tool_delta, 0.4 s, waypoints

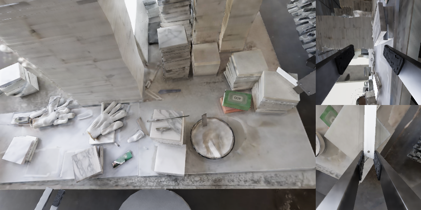R 363 532 291, -9 99 14, 86 0 51, 18. L -442 621 1, 25 7 97, -2 100 -7, 59. Camera 696, -13 89 44, 99 15 0

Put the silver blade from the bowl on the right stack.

R497500509500500500482 L500500500500500500501
